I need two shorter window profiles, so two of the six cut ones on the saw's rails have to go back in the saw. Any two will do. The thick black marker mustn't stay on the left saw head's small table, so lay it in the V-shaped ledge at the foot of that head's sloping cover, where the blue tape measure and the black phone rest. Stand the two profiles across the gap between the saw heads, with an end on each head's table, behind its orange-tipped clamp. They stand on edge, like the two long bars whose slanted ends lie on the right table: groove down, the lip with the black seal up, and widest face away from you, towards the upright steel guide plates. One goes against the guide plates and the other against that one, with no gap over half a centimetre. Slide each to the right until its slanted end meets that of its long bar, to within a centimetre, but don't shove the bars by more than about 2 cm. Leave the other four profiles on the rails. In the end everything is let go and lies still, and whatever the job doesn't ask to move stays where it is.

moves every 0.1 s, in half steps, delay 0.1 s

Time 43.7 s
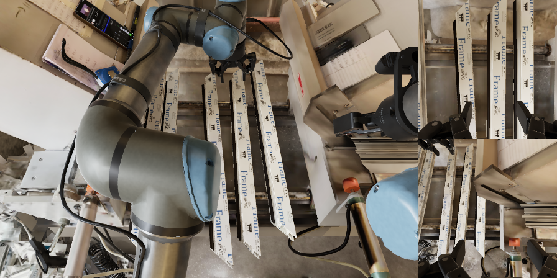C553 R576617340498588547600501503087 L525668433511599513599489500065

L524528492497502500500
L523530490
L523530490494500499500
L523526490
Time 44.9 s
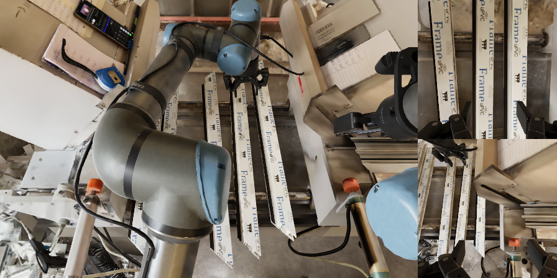C553 R576617340498588547600501503087 L537681428513599509599487501065

L521526492496502498500
L520526493
L520528493
L521528492497500500500
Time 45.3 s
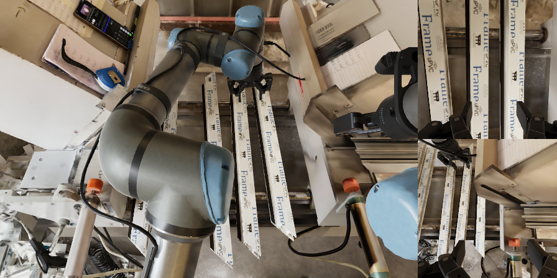C553 R576617340498588547600501503087 L541685427514599507599486500065

L523530490
L524530492
L524528492497500500500
L521530492
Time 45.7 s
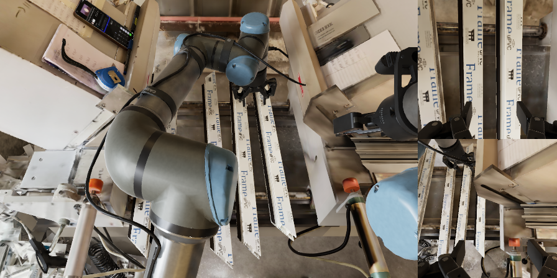C553 R576617340498588547600501503087 L544689426514599506599486500065

L520528493
L520528493497500500500
L520530493
L520532493
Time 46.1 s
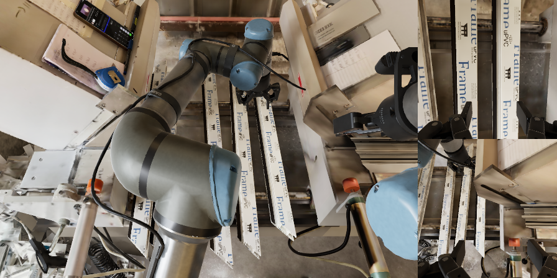C553 R576617340498588547600501503087 L548694424515599504599485501065

L520530493
L520532493497500500500
L521532492
L520530493
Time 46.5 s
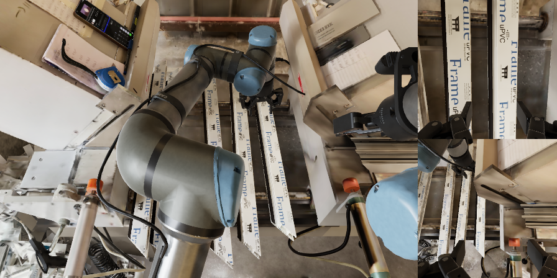C553 R576617340498588547600501503087 L551698423515599503599485501065

L520528493497500500500
L516528495
L516526495
L514522495
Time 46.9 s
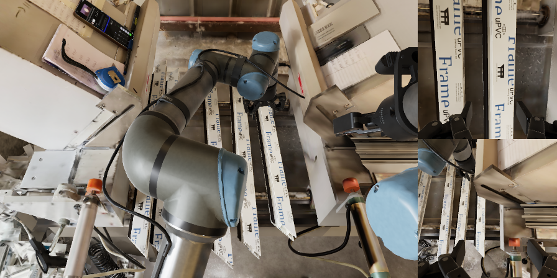C553 R576617340498588547600501503087 L554703422515599502599485501065

L512520496
L511522494
L509520496499500498500
L509518496
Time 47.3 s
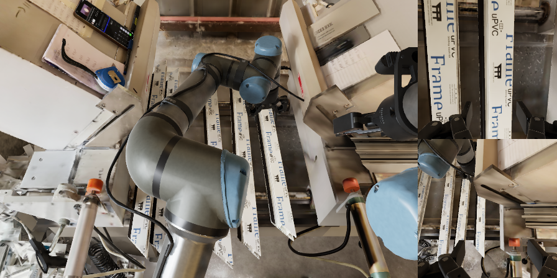C553 R576617340498588547600501503087 L556705422515599502599485501065

L508516497
L506516498
L508516497
L508514497
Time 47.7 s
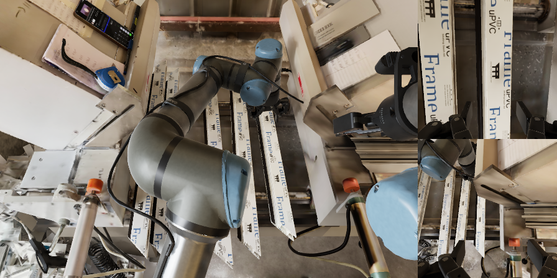C553 R576617340498588547600501503087 L558707422516599502599484501065

L506512498
L506512498
L504510499
L504510499
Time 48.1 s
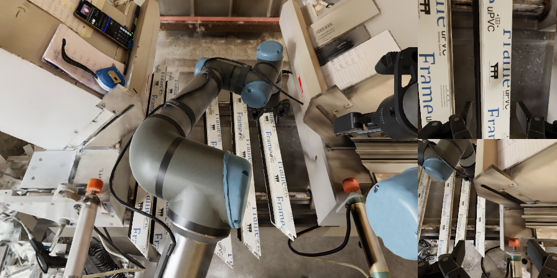C553 R576617340498588547600501503087 L559709421516599502599484501065

L504508499497500500500
L503510498
L503508498
L503510498
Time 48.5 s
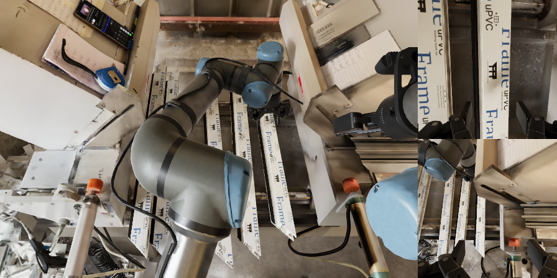C553 R576617340498588547600501503087 L559709421516599500599484501065

L504508499
L504508499
L504508499
L504510499
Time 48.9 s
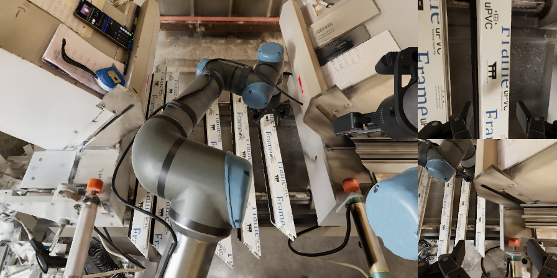C553 R576617340498588547600501503087 L560710421516599500599484501065

L503510498
L503508498
L502506499
L502504499
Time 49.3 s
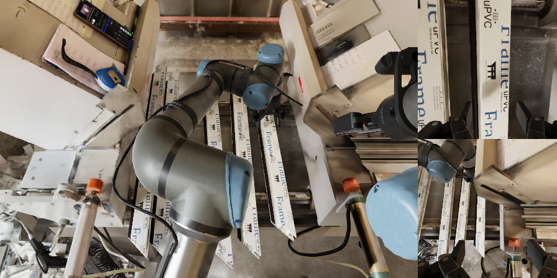C553 R576617340498588547600501503087 L560711421516599500599484501065

L500504500
L500504500
L500504500
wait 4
L503512500
L504524499
L506530498
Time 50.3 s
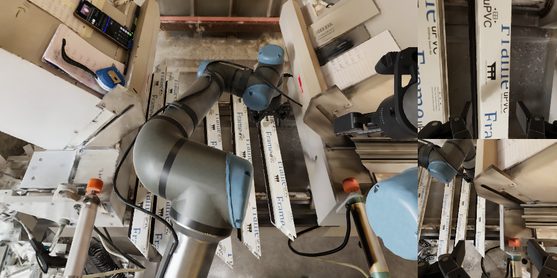C553 R576617340498588547600501503087 L560713421516599501599484501065

L503524498
L503522498
L503522498
L503524498
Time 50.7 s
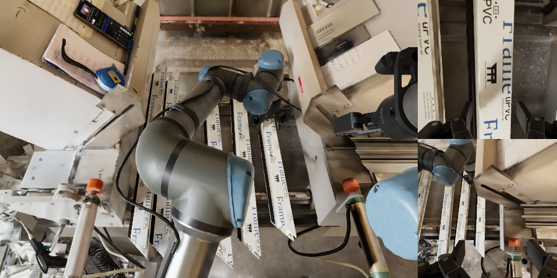C553 R576617340498588547600501503087 L561717421516599501599484501065

L503518498
L502514499
L502506499500500500460
L502504499500500500460
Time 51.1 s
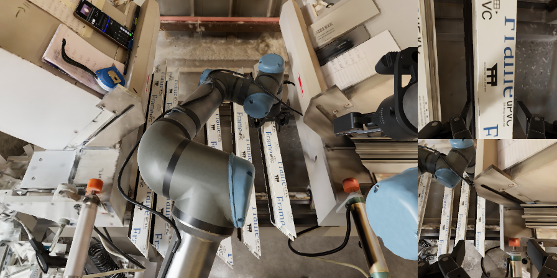C553 R576617340498588547600501503087 L562720421516599501599484501063

L502502499500500500460
L499500498500500500460
L499500498500500500460
L499500498500500500460
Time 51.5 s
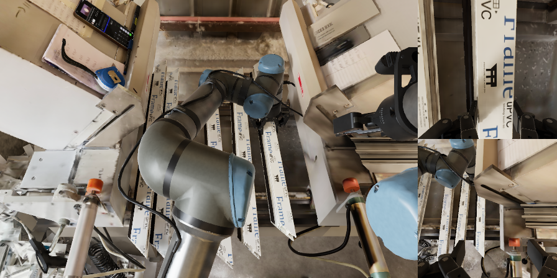C553 R576617340498588547600501503087 L562720421516599501599484501048

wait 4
L492474496
L486446495
L486448495
L493468500
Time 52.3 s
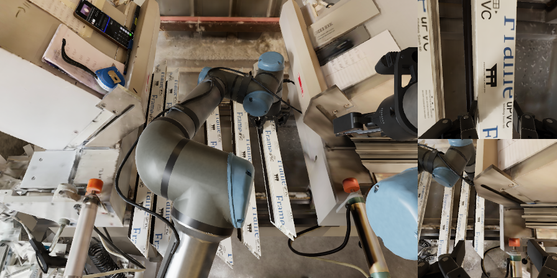C553 R576617340498588547600501503087 L560714420516599500599484501048

L498490501
L500492503
L500492503
L500492503
L500494503
L498494501
L498494501
L498494501
L500494503
L500494503
L493472488498504501490
L485450474497506502490
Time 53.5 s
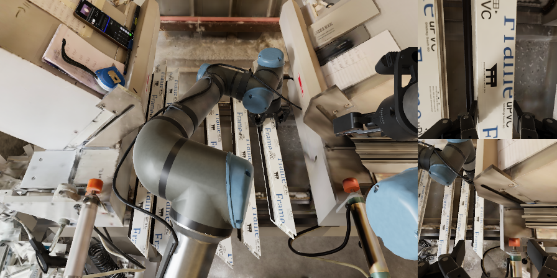C553 R576617340498588547600501503087 L560713420516599500599484501048

L458422451497512510490
L439414438498518514490
L442434449500516513490
L462460469500512510490
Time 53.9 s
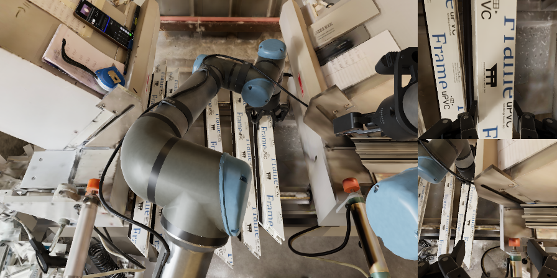C553 R576617340498588547600501503087 L551700410509600497599491491048

L475480484500508507490
L474480482500508507490
L477478480502508506490
L477480482502508506490
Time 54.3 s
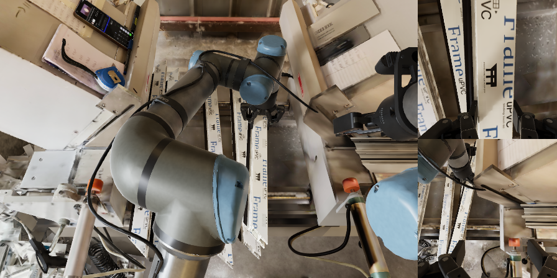C553 R576617340498588547600501503087 L547697407504600497599495487048

L478478484502508509490
L477480482500508507490
L484484485501506504490
L460468470502514513490
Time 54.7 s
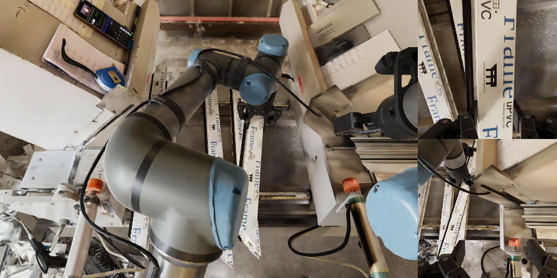C553 R576617340498588547600501503087 L543694404500600497598500482048

L435450456505524524490
L417434440507532532490
L424436439506534531490
L431434442506534531490
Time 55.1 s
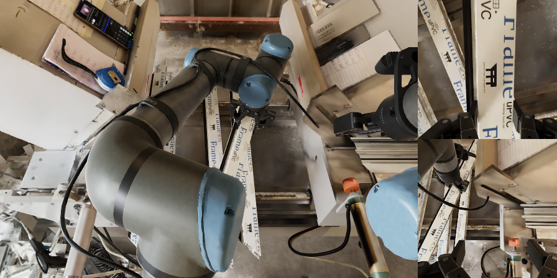C553 R576617340498588547600501503087 L530685395483599502593516467048

L434434442506534531490
L438434444507534530490
L436436445507534530490
L436438445510534530490
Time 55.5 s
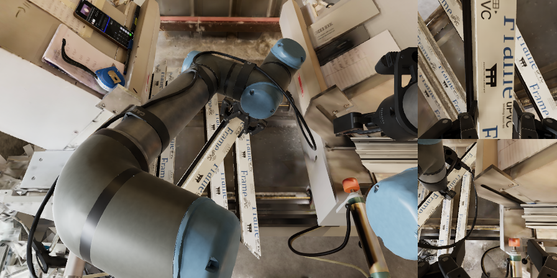C553 R576617340498588547600501503087 L518674385466594511579535449048

L434440445510534530490
L449458456508526521490
L464472472505518514490
L476486481506512508490
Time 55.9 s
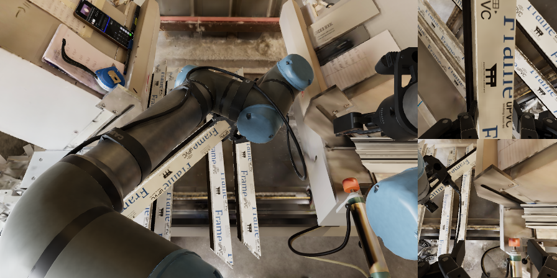C553 R576617340498588547600501503087 L509666377456587523563548439048

L476486481506512508490
L477484480506514508490
L478484481504512509490
L478486481504512509490
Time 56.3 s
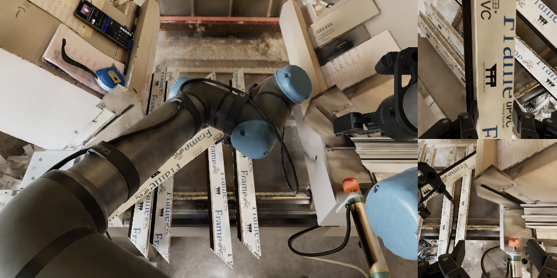C553 R576617340498588547600501503087 L505663374454584529555553436048

L476488481506512508490
L476488481508514507490
L474488479508516507490
L476488481507514510490
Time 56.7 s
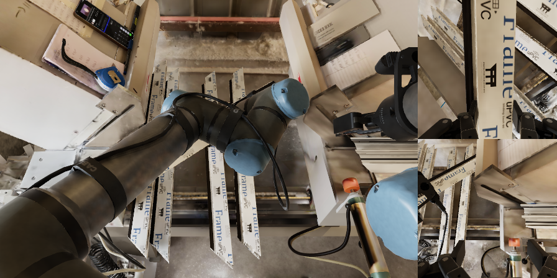C553 R576617340498588547600501503087 L500662371452580536548558434048

L482490486505512506490
L482492486506510505490
L480492483508514504490
L472492479510514507490
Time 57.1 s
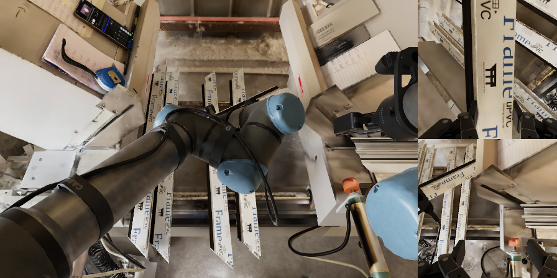C553 R576617340498588547600501503087 L497661368452577543540562433048

L474490479509516508490
L478492481508514507490
L480492480509516506490
L477494480509514506490
